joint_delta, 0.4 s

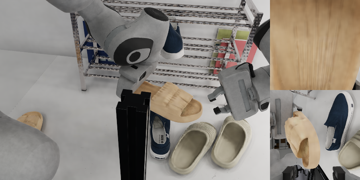R joints 16 -5 -17 -154 60 106 -14, 323 -150 220, -26 85 -46, 13 -44 -89, 52. L joints -16 -4 -14 -148 18 140 111, 381 103 195, 7 21 -97, -93 36 1, 76. Camera -225 4 704, 76 12 -64, 16 -99 0

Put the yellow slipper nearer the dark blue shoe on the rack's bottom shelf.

R513516530492550530481501 L500500500500500500500459
